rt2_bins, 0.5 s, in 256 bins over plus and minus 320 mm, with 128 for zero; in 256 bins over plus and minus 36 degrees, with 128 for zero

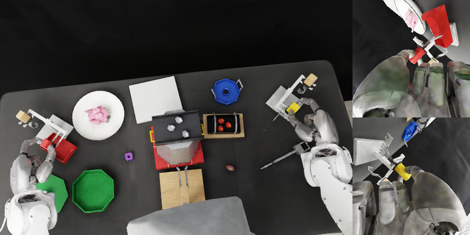R 467 -388 130, 74 45 -50, -52 85 -1, 15, tips -38 -83 195, -37 -105 194, -19 -77 100, 0 -79 94, 19 -84 81. L 475 365 130, 71 -49 -50, 56 83 -1, 15, tips -40 86 193, -39 109 194, -17 76 101, 2 78 95, 21 81 85. Camera 181 25 1073, 32 -5 -95, -16 -99 0

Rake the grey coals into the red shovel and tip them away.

0 120 121 134 128 128 128 255 128 128 128 128 128 128 128 128 128 128 128 128 128 128 128 117 137 134 128 128 128 254 128 128 128 128 128 128 128 128 128 128 128 128 128 128 128
